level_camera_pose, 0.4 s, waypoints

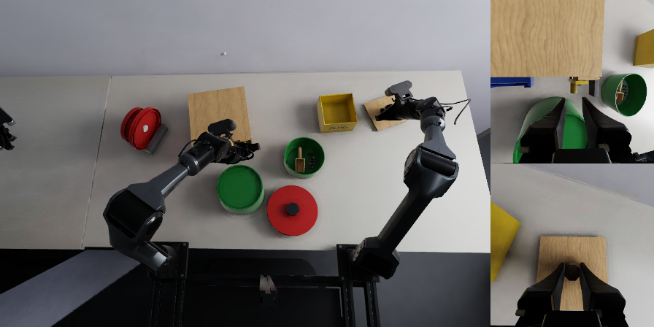R 463 1000 516, -17 86 48, 94 0 33, 22. L -61 903 324, 26 92 30, 94 -31 13, 24. Camera 1031, -5 95 30, 100 5 0
R616750379483586548594500533022 L485726331526592530594469513024

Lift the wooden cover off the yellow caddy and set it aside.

R616751378484587547595501532036 L486726332526592531594469512024
